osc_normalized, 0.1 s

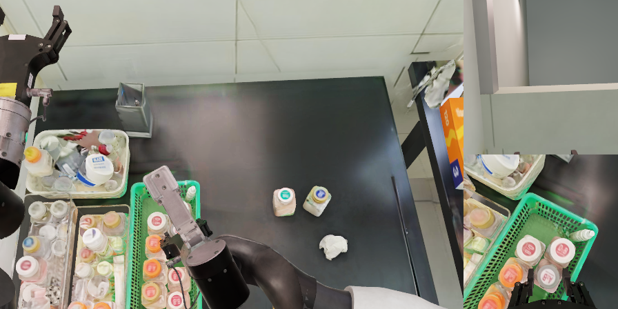R 362 116 71, 50 30 -81, 52 -85 0, 39. L 539 287 431, 100 0 2, 0 -100 0, 71. Camera 111 23 897, 44 0 -90, 0 -100 0

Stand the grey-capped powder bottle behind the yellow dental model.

[-0.003, -0.002, -0.002, 0.000, 0.000, 0.000, -0.10, 0.000, 0.000, 0.000, 0.000, 0.000, 0.000, -1.00]
